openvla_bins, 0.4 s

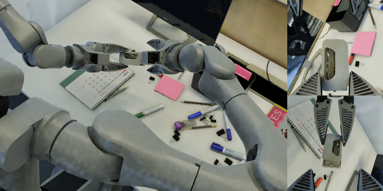R 24 -132 1097, -37 -12 92, -1 -99 -14, 81. L -71 -137 1180, 68 -7 73, -6 99 15, 51. Camera 1074, 1 -57 -82

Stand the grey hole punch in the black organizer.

122 132 125 132 127 133 172 130 127 127 129 129 128 68
